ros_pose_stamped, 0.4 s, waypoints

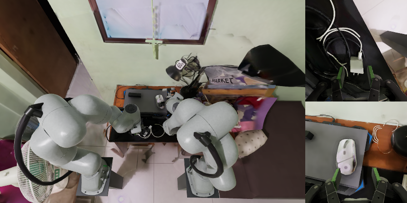R 461 -130 136, 60 12 -79, 19 -98 -1, 73. L 265 89 49, -1 -1 -100, -87 50 0, 56. Camera -153 -41 1170, 51 1 -86, 2 -100 -1
right_pose: {position: {x: 0.4607, y: -0.1297, z: 0.1361}, orientation: {x: -0.942, y: -0.089, z: -0.321, w: 0.035}}
right_gripper: {position: 0.0727}
left_pose: {position: {x: 0.2647, y: 0.0892, z: 0.0488}, orientation: {x: 0.500, y: -0.866, z: 0.002, w: 0.006}}
left_gripper: {position: 0.0561}

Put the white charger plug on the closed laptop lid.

right_pose: {position: {x: 0.4609, y: -0.1310, z: 0.1353}, orientation: {x: -0.942, y: -0.089, z: -0.321, w: 0.032}}
left_pose: {position: {x: 0.2642, y: 0.0939, z: 0.0193}, orientation: {x: 0.505, y: -0.863, z: 0.001, w: 0.001}}
left_gripper: {position: 0.0559}
